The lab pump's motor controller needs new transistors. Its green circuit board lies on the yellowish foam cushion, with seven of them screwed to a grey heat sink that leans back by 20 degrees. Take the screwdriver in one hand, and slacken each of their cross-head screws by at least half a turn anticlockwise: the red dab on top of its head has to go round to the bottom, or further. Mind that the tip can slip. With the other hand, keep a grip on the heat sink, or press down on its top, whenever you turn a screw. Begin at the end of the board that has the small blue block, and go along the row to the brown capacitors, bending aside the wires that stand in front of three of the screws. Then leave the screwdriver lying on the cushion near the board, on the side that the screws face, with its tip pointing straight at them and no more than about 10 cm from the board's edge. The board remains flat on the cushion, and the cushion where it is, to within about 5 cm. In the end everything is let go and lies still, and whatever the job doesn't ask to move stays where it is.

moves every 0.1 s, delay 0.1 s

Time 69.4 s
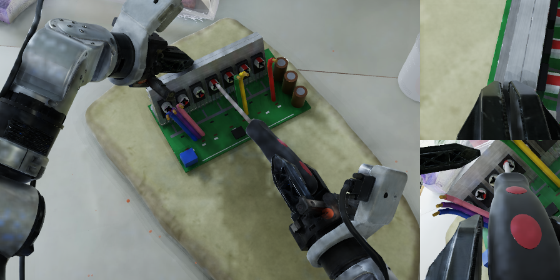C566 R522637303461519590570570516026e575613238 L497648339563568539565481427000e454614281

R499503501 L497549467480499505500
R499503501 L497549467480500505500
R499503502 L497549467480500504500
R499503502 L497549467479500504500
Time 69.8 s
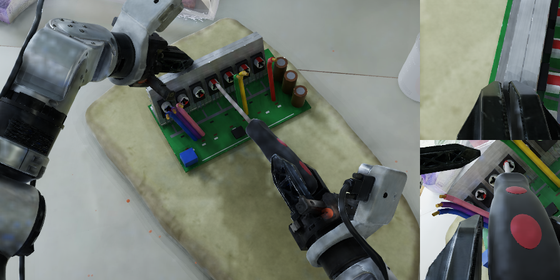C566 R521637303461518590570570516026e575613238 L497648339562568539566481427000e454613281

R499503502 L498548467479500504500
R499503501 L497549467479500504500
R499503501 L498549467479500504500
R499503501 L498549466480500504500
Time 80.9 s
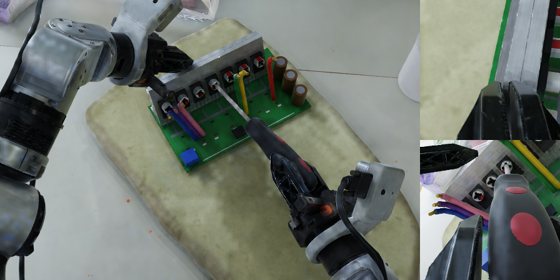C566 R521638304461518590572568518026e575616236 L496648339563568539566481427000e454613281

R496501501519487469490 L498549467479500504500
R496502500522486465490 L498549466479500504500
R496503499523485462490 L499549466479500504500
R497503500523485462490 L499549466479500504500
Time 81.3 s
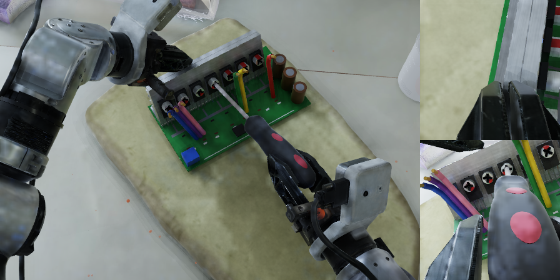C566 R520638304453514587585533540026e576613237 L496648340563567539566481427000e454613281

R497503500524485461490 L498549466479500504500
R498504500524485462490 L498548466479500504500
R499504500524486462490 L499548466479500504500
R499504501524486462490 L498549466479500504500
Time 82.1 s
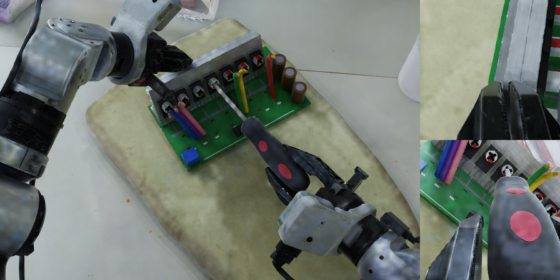C566 R518639303436520574545432558026e576606238 L496648340563568539566481427000e454613281

R502504502524487463490e500499499 L498549466479500504500
R503503501525487463490 L498549466480500504500
R503501502521490469490 L498549466480500504500
R503501503516492476490 L498549467479500504500
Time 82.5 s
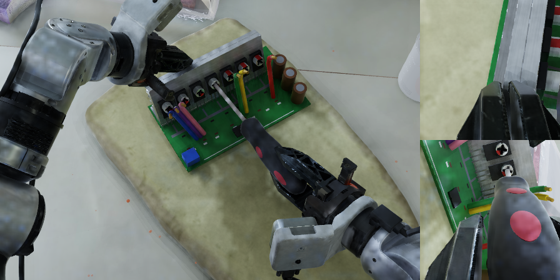C566 R518640302434530569500408540026e576605238 L496648339563568539566481427000e454613281

R503500503507498491490 L498549467479500504500
R503499503499503503490 L497549467479499504500
R503499503497504506490 L498549467480500504500
R503499503498504505490 L498549467480500504500
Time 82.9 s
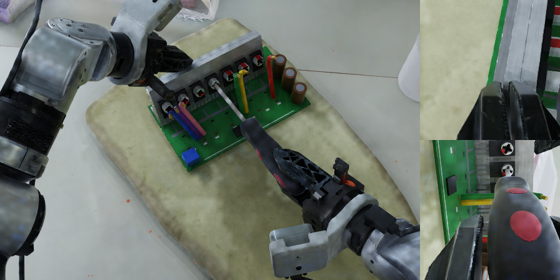C566 R518641302435534568486407532026e576604238 L496648339563568539566481427000e454613281

R503499503500503503490 L498549467480500504500
R503500503500502502490 L498549467479500504500
R503499503 L498549467479500504500
R503499503 L498549467479500504500
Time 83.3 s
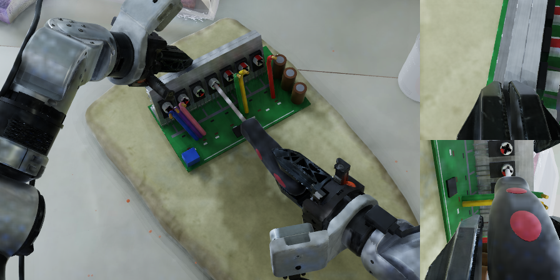C566 R518641302435533568488407534026e576604238 L496648339563568539566481427000e454613281

R503499503 L498549467480500504500
R503499503 L498549467480500504500
R502499503 L498549467480500504500
R502500502 L498549467480500505500
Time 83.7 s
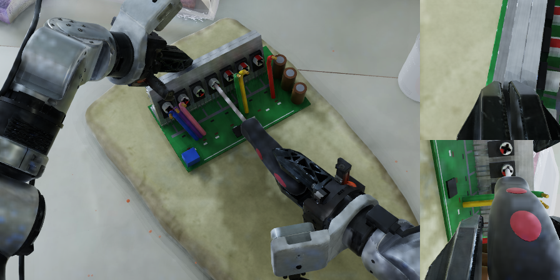C566 R518641302434533568489407534026e576604238 L496647339563567539565481427000e454613281

R502499502 L498549467480500505500
R501499502 L498549467480499504500
L498549467479500504500
L498549467479500504500
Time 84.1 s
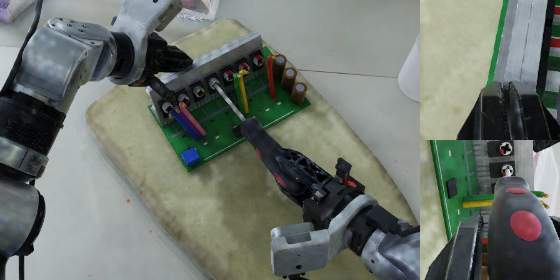C566 R518641302434532568490407534026e576604238 L496648339563568539566481427000e454613281

L497550467479500504500
L498549467480500504500
L498549467480500504500
R501499497501499498490 L498549467480500504500
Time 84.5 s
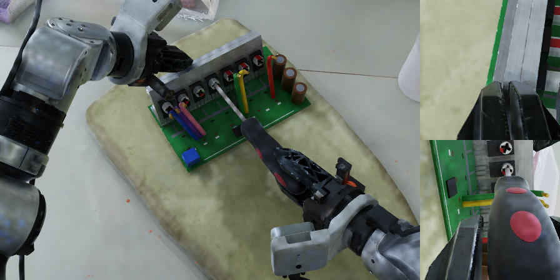C566 R518641302435532568490407534026e576604238 L496648339563568538566481427000e454613281

R501498494502498496490 L498549467480500504500
R504496489502498496490 L498549467480500504500
R504495485501498498490 L498549467480500504500
R508488481489503515490 L498549467480499504500
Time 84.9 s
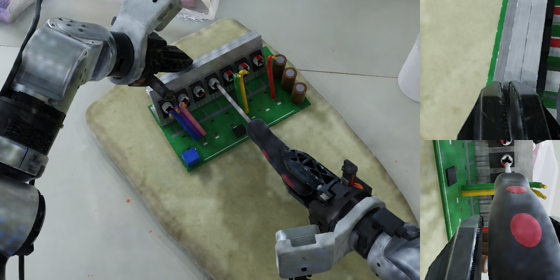C566 R521640302437534570486406532026e576601237 L496648339563568539565481427000e454613281

R510483478476506532490 L498549467479499504500
R515483487469512545490 L498549467479499504500
R518485497469516550490 L497550467479500504500
R519493508470519549490 L497549467480500504500
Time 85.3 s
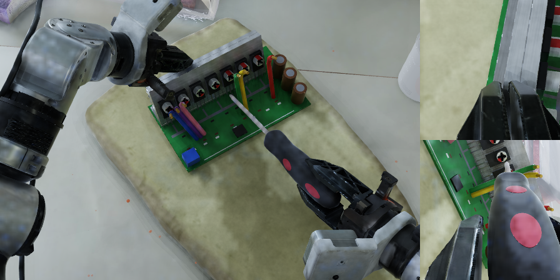C566 R526634297434528570522418553026e575593233 L496648339563568539566481427000e454613281

R519497514471519547490 L498549467480500504500
R507501517475517541490 L498549467480500504500
R497505517479514534490 L497549467479500504500
R488506510487507520490 L498549467479500504500
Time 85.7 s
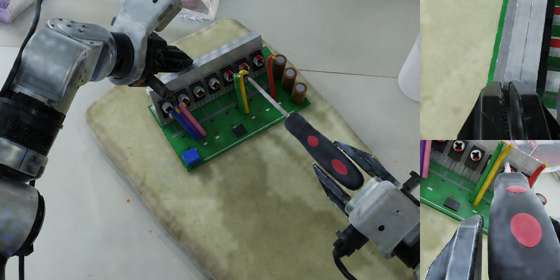C566 R531633303440516578569461561026e576598234 L496647339563567539565481427000e454613281

R483504503494502510490 L497549467479499505500
R482501496498500505490 L498549467480499505500
R481499492498500505490 L498549467480500505500
R488498493492504515490 L498549467480500504500
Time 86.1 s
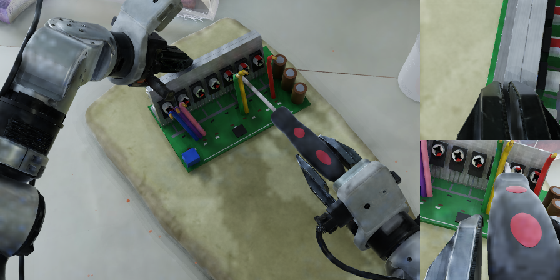C566 R527636305444516581577476558026e576603236 L496647339562568539566481427000e454613281

R493499495486507525490 L497550467479500504500
R499501499478513538490 L498549467479500504500
R502502500474517545490 L497549467479500504500
R502501501472519548490 L498549467480500504500
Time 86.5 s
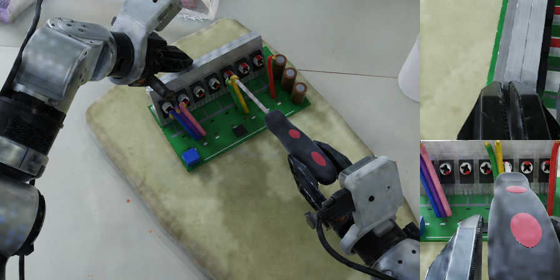C566 R526636305450515585586510549026e576606236 L496647339563568539566481427000e454613281

R501500501472520548490 L498549467480500504500
R499499500479515537490 L498549467480500504500
R499498500486510526490 L498549467480499504500
R499497500494505513490e500507496 L498549467480499504500
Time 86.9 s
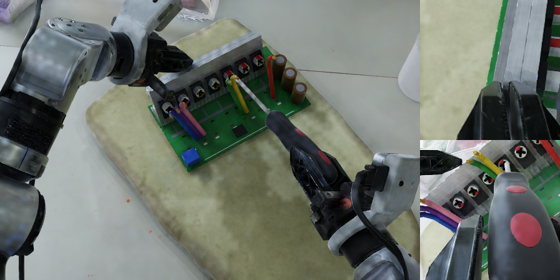C566 R527637306461519590576562519026e576609236 L496647339563568539565481427000e454613281

R499496500499502507490e500506496 L498549467479499504500
R498494500502500503490 L498549467479500504500
R498492500503499502490 L497549467479500504500
R498495499 L497549467480500504500
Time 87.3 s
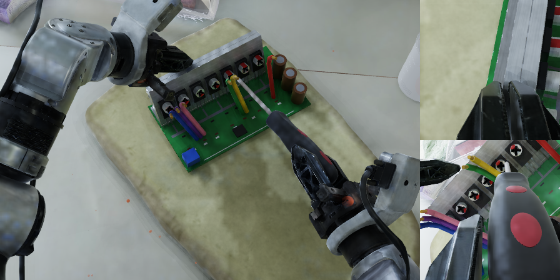C566 R527638306463520591571569514026e576611236 L496647339563568539566481427000e454613281

R498495499 L497549467480500504500
R499496499 L498549467480500504500
R499498499 L498549467479500504500
R499499499 L497549467479500504500
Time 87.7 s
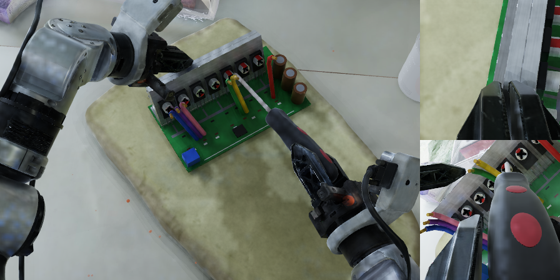C566 R527637306463518591570570515026e576611236 L496647339563568539566481427000e454613281

L497550467479500504500
L498549467480500505500
L498549467480499505500
Re500512491 L498549467480499505500
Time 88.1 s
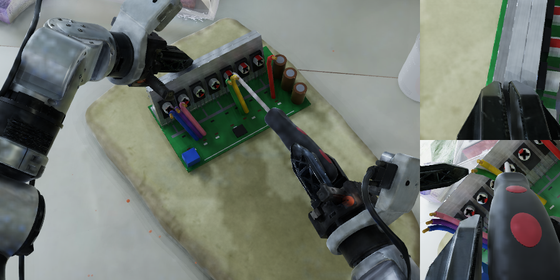C566 R527637306462518591570570515026e576611235 L496647339563568539565481427000e454613281

Re499524482 L498549467479500504500
R500496502e496532479 L498549467479500503500
R501491505503500498490e493533481 L497550467479500504500
R502495503e489536481 L498549467480500504500
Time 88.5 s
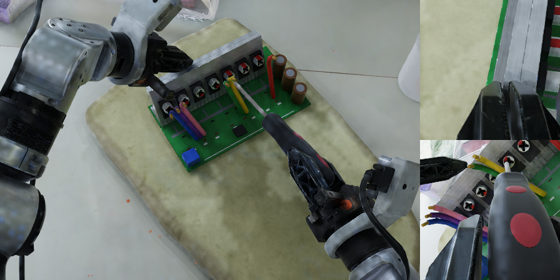C566 R526637306461518590569570516026e575618230 L496647339563568539566481427000e454613281

R504501500e490529484 L497549467480500504500
R507504499499502498490 L498549467480500504500
R507505499499502499490 L498549467480500504500
R505504499 L497549467480500504500
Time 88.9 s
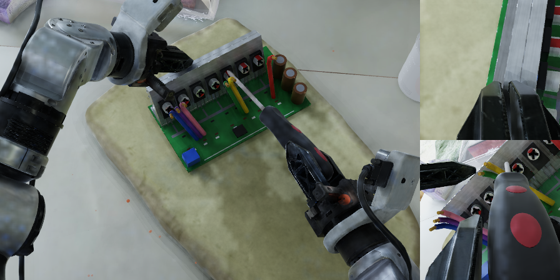C566 R526636306461517590570569517026e573625227 L496647339563568539566481427000e454613281

R503503499 L497549467479499504500
R502502499 L497549467479499504500
L497550467479499504500
L498549467479500504500
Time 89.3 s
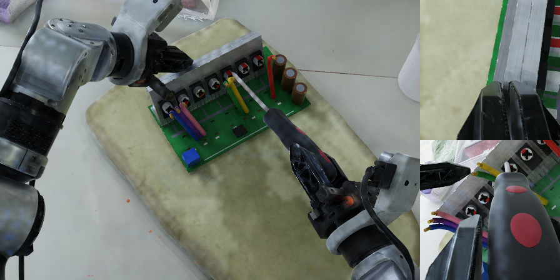C566 R527636306462518591570569516026e573626226 L496647339563568539565481427000e454613281

L497549467479500504500
L497550467479499504500
L498549467480500505500
L498549467480500505500
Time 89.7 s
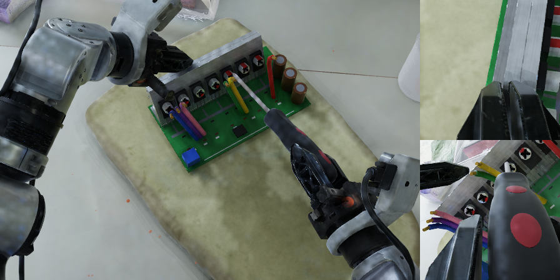C566 R527636306462518591570569516026e573626226 L496647339563568539565481427000e454613281

R501498501498499498490 L497549467480500505500
R502496502496497497490 L498549467480500504500
R501499501496497497490 L498549467480499504500
R500501500 L498549467479499504500
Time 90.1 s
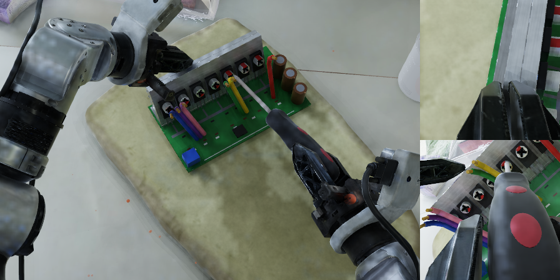C566 R527636306461521590572567516026e573625226 L496647339563568539566481427000e454613281

R499502499e497507498 L498549467479500504500
Re497509497 L497550467479500504500
L497550467480500504500
L498549467480500504500
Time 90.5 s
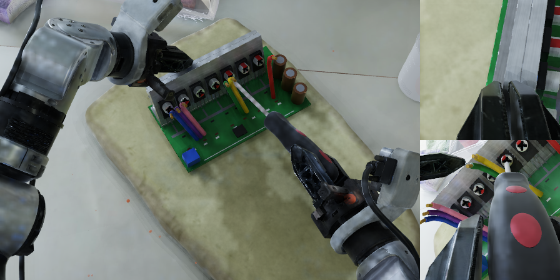C566 R527637306460522589572568515026e573625226 L496647339563568539566481427000e454613281

L498549467480500504500
L497549467479499504500
L498549467479500504500
L497549467479500504500
L497549467480500504500
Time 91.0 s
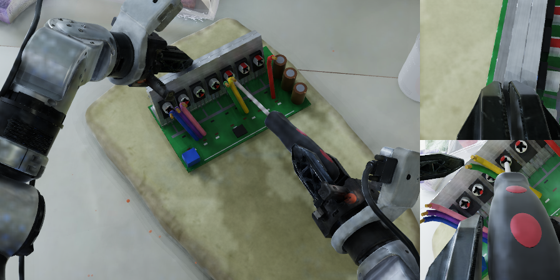C566 R527637306460522589572567515026e573626226 L496647339563568539565481427000e454613281

L498549467480500505500
L498549467480499505500
L497550467479499505500
L498549467479499504500
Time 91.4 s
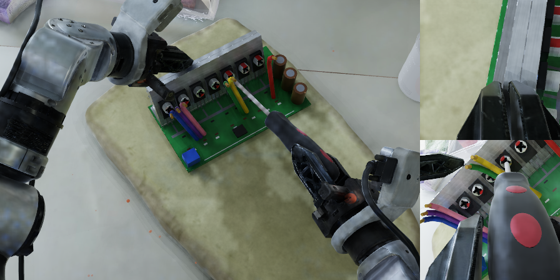C566 R527637306460522589572567515026e573626226 L497647339563568539565481427000e454613281

L497549467479499504500
L497549467480500504500
R499500500501500499490 L498549467480500504500
L497549467479500504500
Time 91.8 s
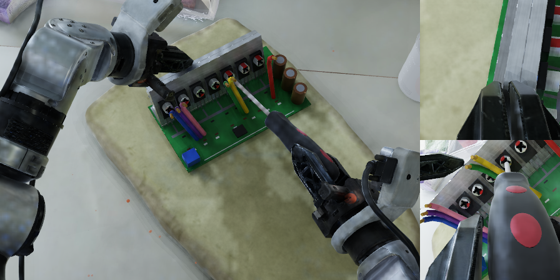C566 R527637306460522589572567515026e573626226 L496647339562568539566481427000e454613281

R499500500 L497549468479499504500
R498501501 L497550467479499504500
R498501501 L498549467480500504500
R498500502 L498549467480500504500
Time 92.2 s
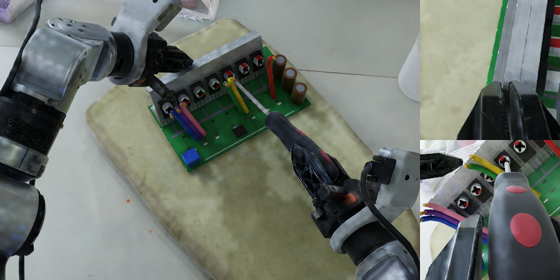C566 R527637306460522589573567516026e573626226 L497647339563568539566481427000e454613281

R498500502e496509500 L497549467480500504500
R498500503e495510500 L497549467480499504500
R499500503 L497549467479499504500
R500500503 L497549467479499504500
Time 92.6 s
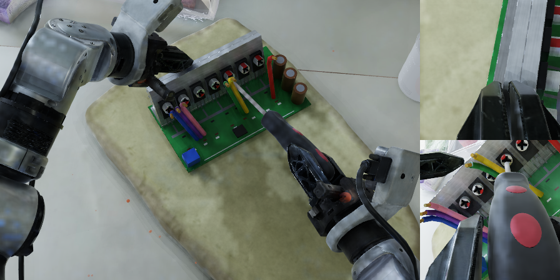C566 R526637306460522589572567515026e571629226 L497647339563568539565482427000e454613281

L497549468479499504500
L497549468479500504500
L497550467479500504500
L497549467480500505500
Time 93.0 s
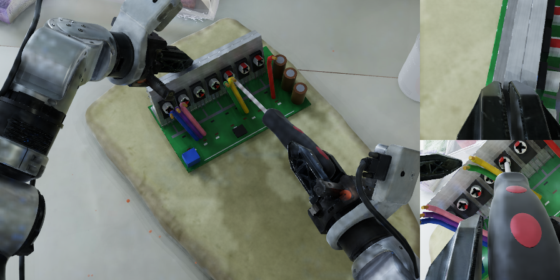C566 R526637307461522589573567516026e571629227 L497647339563568538566480427000e454613281

L498549467480500505500
L498549467480500504500
L498549467480499504500
L498549467480500504500
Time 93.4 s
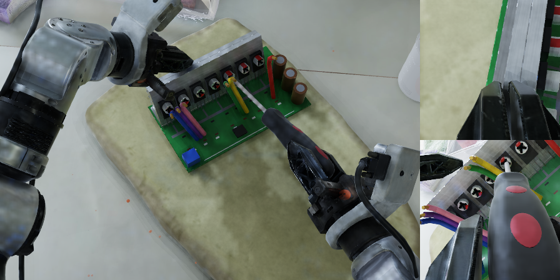C566 R526637307460522589573567516026e571629227 L497647339563568539565481427000e454613281

L497549467480500504500
L497549468479500504500
L497549468479500504500
L497550467479499504500
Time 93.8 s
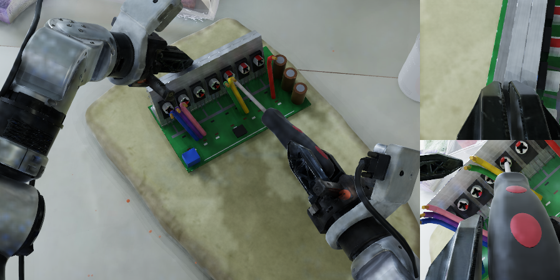C566 R526637307460522589573567516026e571629227 L497647339563568538565481427000e454613281

L498549467480499505500
L498549467480500505500
L497549468480500504500
L497549467480500504500
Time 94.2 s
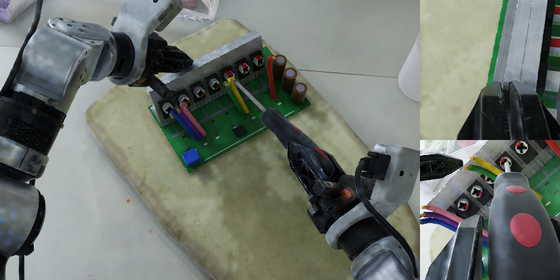C566 R526637307460522589573567516026e571629227 L497647339563568538566481427000e454613281

L498549467480500504500
L498549467480500504500
R500500501501499500490 L497549468480499504500
R499500502 L498549467480499504500
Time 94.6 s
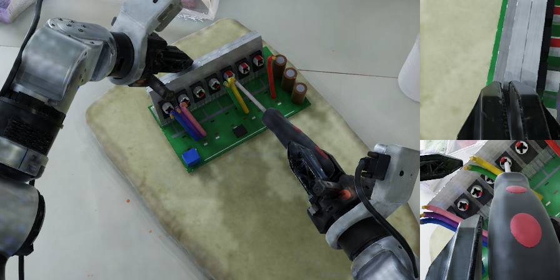C566 R526637307460522589573566516026e571629227 L497647339563568538565481427000e454613281

R499500502 L497549467480499504500
R499500502501499499490 L497549467479500504500
R499501502502499497490 L498549467479500504500
R498501502508495488490e499502501 L497550468479500504500
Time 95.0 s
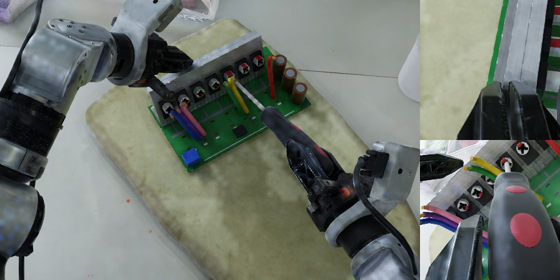C566 R526638308460522589573566517026e571629228 L497647339563568539566481427000e454614281

R498501501513491480490e501499502 L497549468480499505500
R498500501518487472490 L498549467480500504500
R498500500521485467490 L498549467480500504500
R498501500523484464490 L498549467479500504500
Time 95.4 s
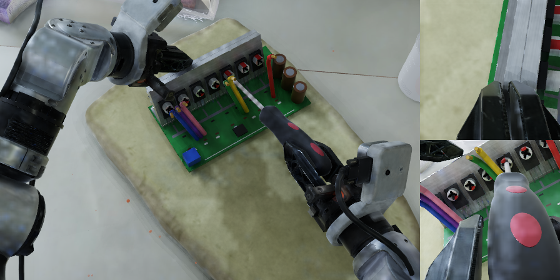C566 R525638308455518587584542535026e572628228 L496648339562568539566481427000e454613281

R498501500523484464490 L498549467479500504500
R499501500523485464490 L498549467479500504500
R499501499523485465490 L498549466480500504500
R499501500523485464490 L498549466480500504500
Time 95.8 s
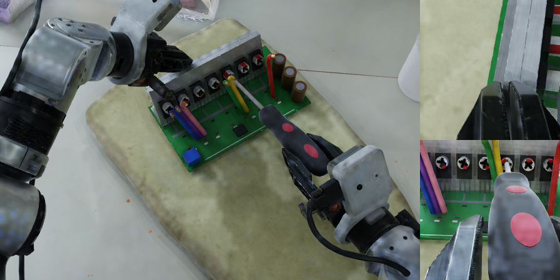C566 R524638307446518582582491556026e574624229 L496648339563568539566481427000e454613281

R500501500523485464490 L499548467480500504500
R500502500523485464490 L498549467479499504500
R500502500523485465490 L498549467479499504500
R500502500523485464490 L498549467479500504500
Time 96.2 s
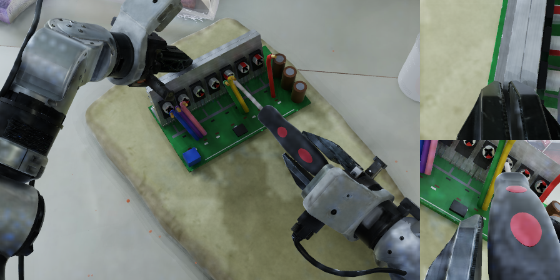C566 R524639307439522576556444561026e575620231 L496648339562568539566482427000e454613281

R501502500523485464490 L498549467479500504500
R501502500519488471490 L498549467479500504500
R501502500515491477490 L498548466480500504500
R502501500505497491490 L498549466480500504500
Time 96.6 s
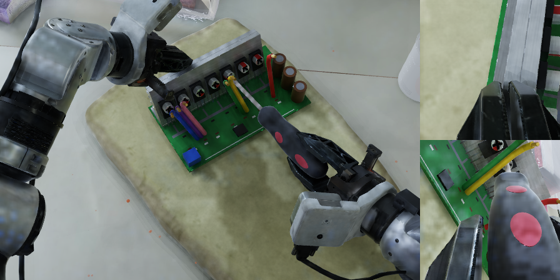C566 R524639306436529571517415550026e576616233 L496648339563568539566481427000e454613281

R502500500498501502490 L499549467480500504500
R504499498496502505490 L498549467479500504500
R505498496498502503490 L498549467479499504500
R504498497494504508490 L498549467479500504500
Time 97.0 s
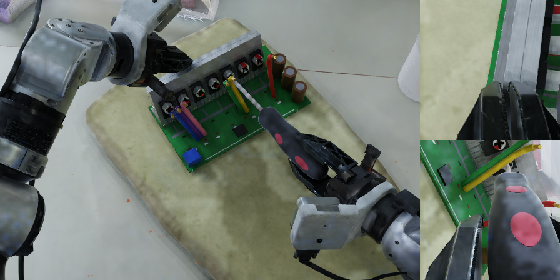C566 R524639306436529571514413548026e576615233 L496648339563568539565481427000e454613281

R503498499489508516490 L498549467480500504500
R502498501483512526490 L498549467480500504500
R502498502479515532490 L498549467480500504500
R502497502477516535490 L498549467479499504500
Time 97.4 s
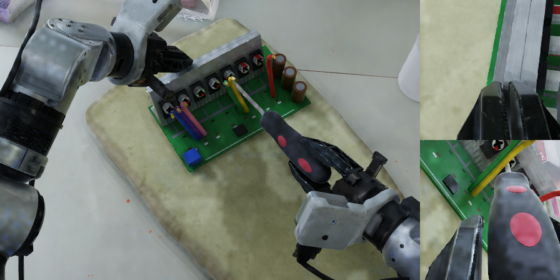C566 R524639305437526573535425557026e576616231 L496648339563567539565481427000e454613281

R503498502476516536490 L498549467479499504500
R503498502476516537490 L498549467479499504500
R503498502476516536490 L498549467479500504500
R502499501476516536490 L498549467480500505500
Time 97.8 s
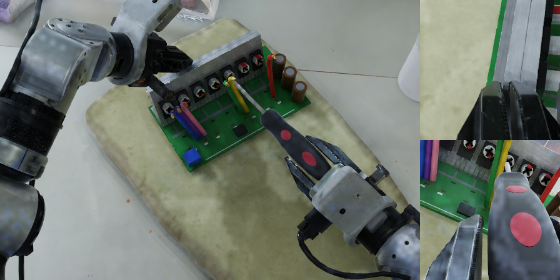C566 R525638306442519579571465561026e575620229 L496648339563567539566481427000e454613281

R502499500477516536490 L498549467480500505500
R502499500477516536490 L498549467480500505500
R502499500476516536490 L498549467480500504500
R502499500476515536490 L498549467480500504500
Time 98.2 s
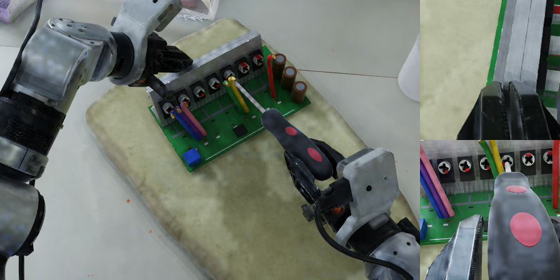C566 R525638307450517585587515548026e573625228 L496648339563568539566481427000e454613281

R501500500476515536490 L498549467480500504500
R501500499480513531490 L498549467479500504500
R500500499483510525490 L498549467479500504500
R500500499490506515490 L497549467479499504500
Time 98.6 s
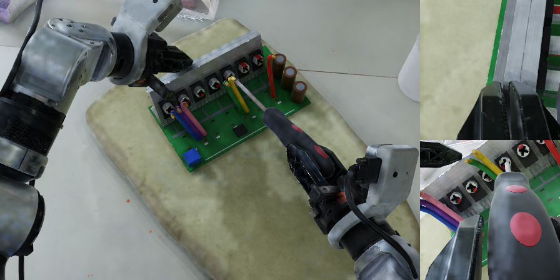C566 R526637307458520589578558524026e571629227 L496648339563568539566481427000e454613281

R500500499495503507490 L498549467480500504500
L498549467480500504500
L498549467480500504500
L498549467480500504500
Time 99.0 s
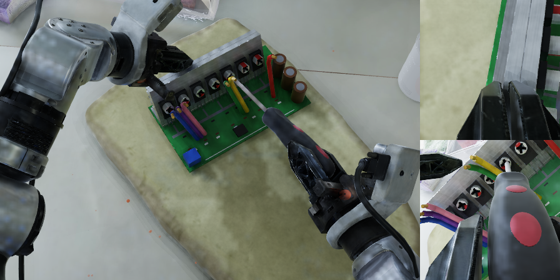C566 R526637307460522589574566517026e571630227 L496648339563568539566481427000e454613281

L498549467480499504500
L498549467479499504500
L498549467479500504500
L497549467479500504500
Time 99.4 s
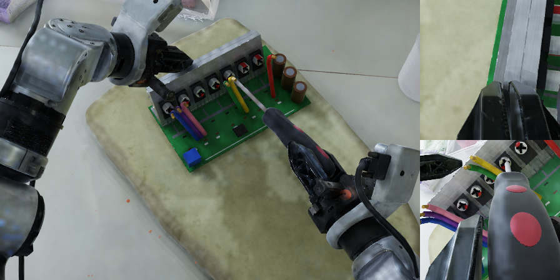C566 R526637307460522589573566516026e571630227 L496648339562568539566481427000e454614281

L497549467480500504500
L498549467480500504500
L498549467480500504500
L498549467479499504500
